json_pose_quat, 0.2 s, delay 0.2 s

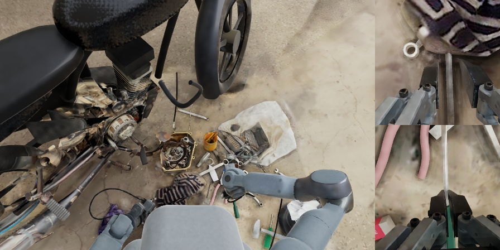R 359 -229 89, 2 -14 -99, 14 -98 14, 5. L 330 145 19, 44 -37 -82, -64 -77 0, 23. Camera -12 13 1475, 48 -2 -88, -1 -100 2
{"right": {"position": [0.359, -0.229, 0.089], "rotation": [0.071, 0.995, 0.070, 0.007], "gripper": 0.005}, "left": {"position": [0.330, 0.145, 0.019], "rotation": [0.103, 0.897, -0.324, 0.281], "gripper": 0.023}}

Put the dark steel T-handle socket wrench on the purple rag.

{"right": {"rotation": [0.070, 0.995, 0.070, 0.007], "gripper": 0.000}, "left": {"position": [0.331, 0.144, 0.015], "rotation": [0.102, 0.896, -0.325, 0.284], "gripper": 0.000}}
